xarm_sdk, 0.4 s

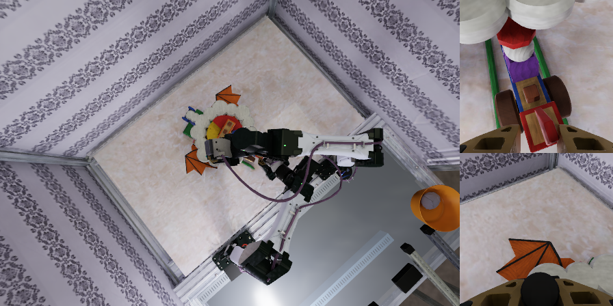R 356 106 285, 47 73 -50, 85 -53 1, 17. L 230 -45 135, 81 6 -59, 8 -100 0, 23. Camera 259 98 950, 9 -6 -99, -65 -76 -1
right.set_servo_cartesian([355.6, 106.5, 284.9, 178.7, -60.0, 59.0])
right.set_gripper_position(154)
left.set_servo_cartesian([230.1, -44.7, 135.3, -179.9, -54.2, 4.2])
left.set_gripper_position(201)

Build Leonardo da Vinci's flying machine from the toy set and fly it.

right.set_servo_cartesian([320.6, 82.1, 286.1, 179.2, -59.3, 60.8])
right.set_gripper_position(0)
left.set_servo_cartesian([229.9, -44.0, 136.6, -179.9, -54.2, 4.2])
left.set_gripper_position(196)
